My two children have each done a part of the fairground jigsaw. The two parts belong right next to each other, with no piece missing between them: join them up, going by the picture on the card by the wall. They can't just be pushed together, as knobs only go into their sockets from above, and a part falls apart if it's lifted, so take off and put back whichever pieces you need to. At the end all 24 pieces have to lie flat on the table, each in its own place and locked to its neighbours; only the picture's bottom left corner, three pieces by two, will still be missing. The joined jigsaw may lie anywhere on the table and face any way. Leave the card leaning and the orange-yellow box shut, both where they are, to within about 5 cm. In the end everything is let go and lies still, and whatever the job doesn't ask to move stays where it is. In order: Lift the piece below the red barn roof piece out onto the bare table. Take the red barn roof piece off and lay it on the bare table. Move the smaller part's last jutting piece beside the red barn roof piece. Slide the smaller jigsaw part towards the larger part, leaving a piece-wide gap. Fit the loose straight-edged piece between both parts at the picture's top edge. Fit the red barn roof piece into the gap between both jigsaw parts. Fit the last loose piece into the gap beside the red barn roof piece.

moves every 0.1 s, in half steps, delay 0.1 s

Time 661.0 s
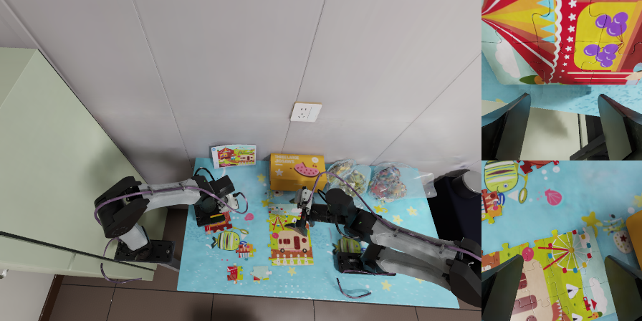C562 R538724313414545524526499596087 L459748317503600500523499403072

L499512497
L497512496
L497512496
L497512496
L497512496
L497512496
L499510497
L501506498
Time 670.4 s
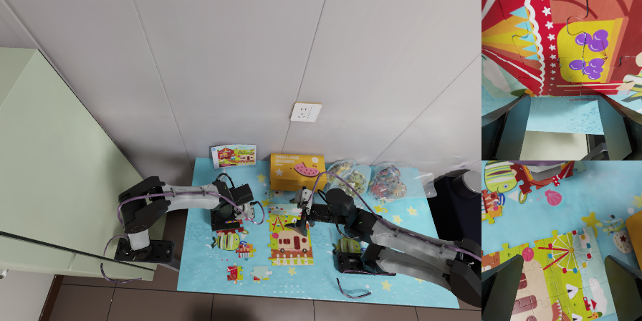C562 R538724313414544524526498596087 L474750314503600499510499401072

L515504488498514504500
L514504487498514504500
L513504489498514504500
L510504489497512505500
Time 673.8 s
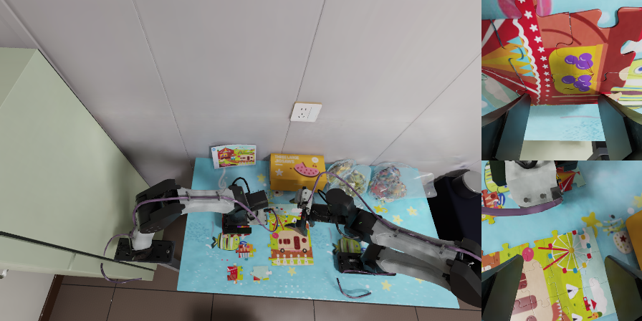C562 R538724313414544524526498596087 L485750311502600498501498400072

L510510494499512502500
L507510495499510502500
L502510496499510502500
L499510497499508502500
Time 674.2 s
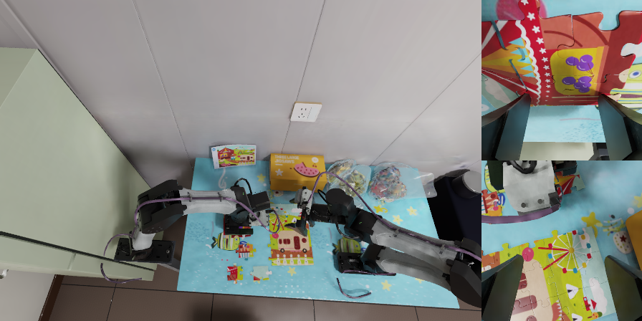C562 R538724313414544524526498596087 L487750310502600498499498400072

L497510496499508502500
L497510496499508502500
L499510497499508502500
L499510497499508502500
L499510497499508502500
L497510496499508502500
L497510496499508502500
L497510496499508502500
L497510496499508502500
L499510497499508502500
R498502478499502497500 L499494497501504503500
R495504457499504497500 L500478500501500503500
R496510435498510495500 L500474500
R501518428494518490500 L487470504503498508500
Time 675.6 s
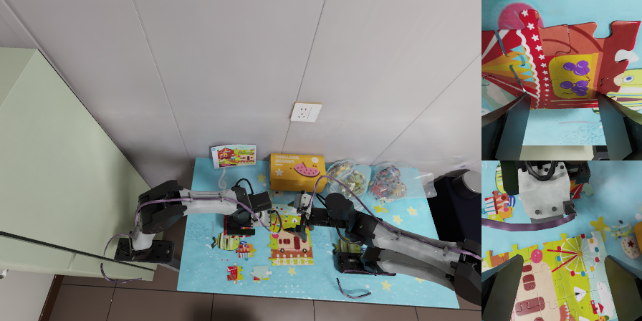C562 R535722307412543522522497597087 L490750310507600497498497400072

R508524446493522487500 L467474507503498515500
R513528453492528485500 L468478510504496518500
R516534452492532485500 L473480513505496521500
R517532459494530486500 L470482514504494522500
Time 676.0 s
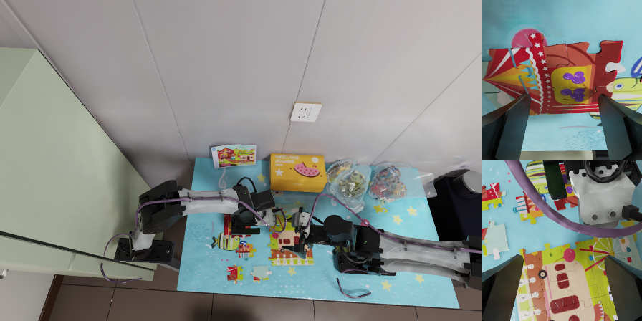C562 R533722293413544521522498598087 L495748310512599497498497400072

R517528468496530487500 L476488515505492525491
R518524478498532487500 L480490517504492527491
R516520490499528488500 L474490516504492527494
R514516507498524490500 L470492514504492527500
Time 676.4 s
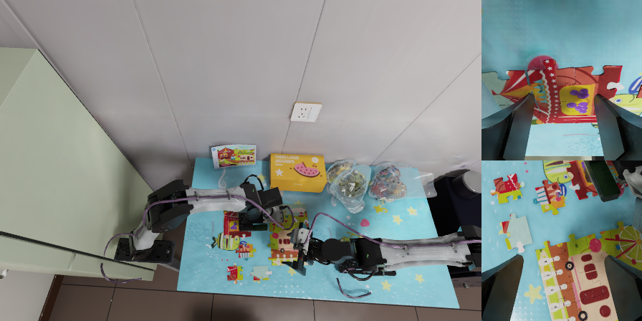C562 R533725282415548523525499597087 L502747312513599497500497400063

R510510523499524493500 L464492513503492529500
R507504522501518494500 L468494515504492527500
R506504519501514494500 L462494512504494527500
R505502516503512495500 L454494510504494527500
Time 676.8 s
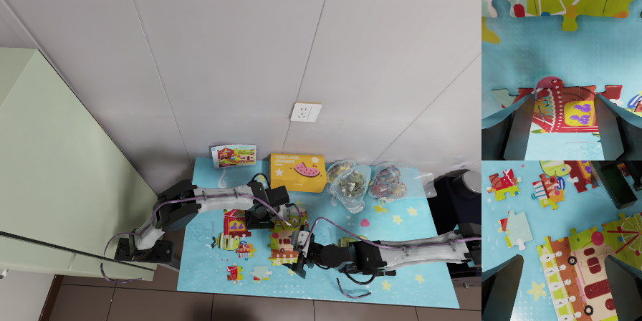C562 R534726282417549527531499595087 L507748313513599497502497400063

R503502515502512496500 L454494510504494527500
R504502513502510496500 L456494511504494527500
R504502513500510496500 L456496511504494527500
R504502513500510496500 L451496511504494527500
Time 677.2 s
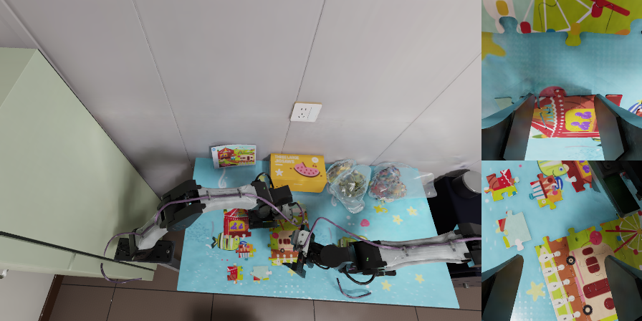C562 R534726283418549528532499595087 L510749314513599497503497400063

R504502513500510496500 L448496509504496527500
R502502513500510496500 L445494510505496525500
R502502513500508496500 L443492509505496525500
R502502513502508496500 L443490509505496525500
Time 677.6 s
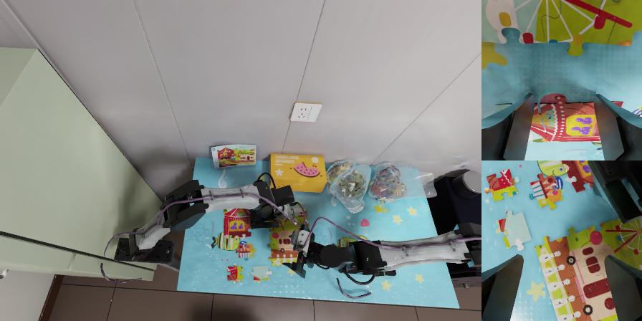C562 R534726282418549528532499595087 L511750314512599497504497400063

R503502511503508495500 L443490509505496525500
R503502511502508496500 L443490509505496525500
R502502513503508495500 L443490509505498525500
R504502513503510495500 L443490509505498525500
R504502513503510495500 L443490509505498525500
R504502513500510496500 L443490509505498525500
R502502513500508496500 L443490509505498525500
R502502513500508496500 L445490510504498522500
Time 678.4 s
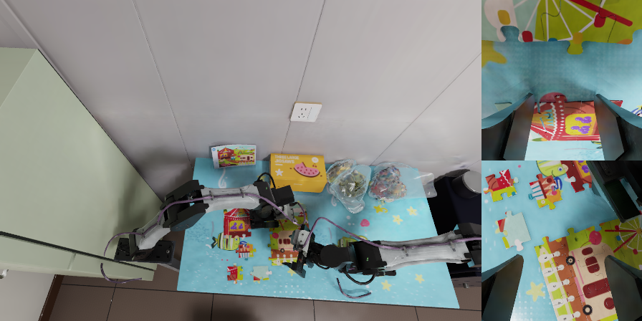C562 R534726283418549529532499595087 L510750314511599497504496400063

R503502511500508496500 L452492509505498521500
R504502509500508496500 L460492508504498518500
R504502509500508496500 L462492507503498515500
R503502511500508496500 L464492508503498515500
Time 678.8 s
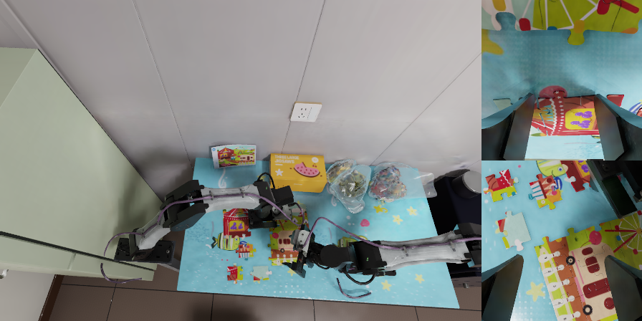C562 R534726283418549529532499595087 L508750314508600497504497400063

R503502511501508494500 L467494507502498513500
R503502511501508494500 L467494507502498513500
R503502511500508496500 L469494508502498513500
R502502513502508496500 L469494508502498513500
R503500511502508496500 L469494508502498513500
R502500510502508496500 L469494508502498513500
R502502513502508496500 L469494508502498513500
R502500513502508496500 L472494506503498511500
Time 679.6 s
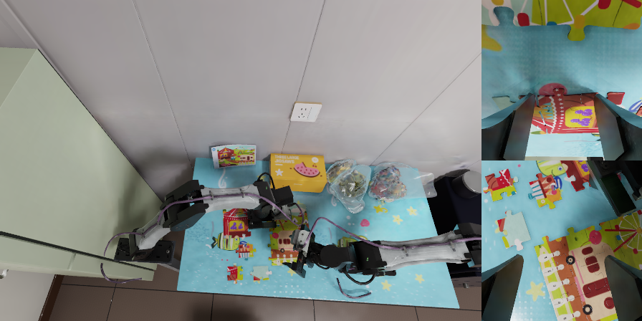C562 R534726283418549529532499595087 L507750314506600497505497400063

R502502513502508496500 L480494503503500508500
R502500513502508496500 L487496502
R502500513502508496500 L490496502
R503502511502508496500 L493496501
